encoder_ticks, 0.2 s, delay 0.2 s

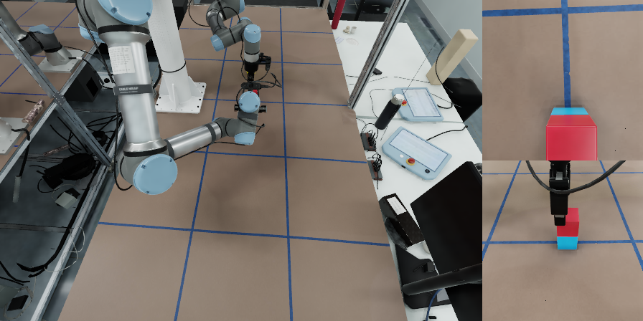R joints 46 -82 98 -24 134 -5, 412 -254 167, 1 65 -76, 100 -1 0, 87. L joints -27 -143 -88 -81 -108 -69, 403 -9 113, -1 0 -100, -3 -100 0, 88. Camera 431 -1132 1012, -4 57 -82, 100 7 -1
2566,1116,3168,1774,3576,1989,87,1745,418,1043,1123,822,1264,88

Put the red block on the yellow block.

2566,1116,3168,1774,3576,1989,88,1742,418,1102,1064,822,1265,84
